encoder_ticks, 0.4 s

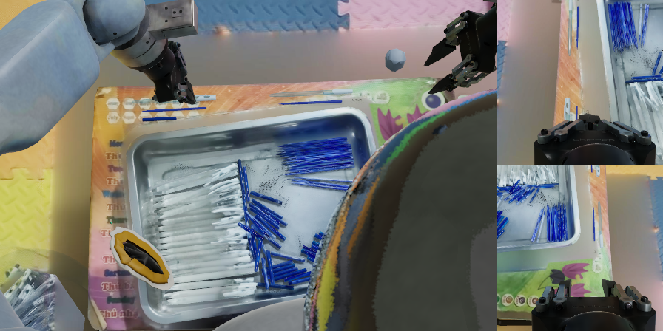R joints -10 48 -30 65 2 -11 -70, 525 -216 123, 0 41 -91, 100 0 0, 45. L joints 5 -57 46 -63 -3 21 60, 533 142 66, 1 -29 -96, -100 0 -1, 2. Camera 5 84 1130, 36 -2 -93, -6 -100 0
1936,2591,1706,2792,2065,1928,1250,45,2101,1395,2567,1336,2011,2289,2732,2

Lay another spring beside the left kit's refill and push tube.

1936,2591,1706,2792,2065,1928,1250,45,2143,1334,2545,1458,2046,2218,2709,0
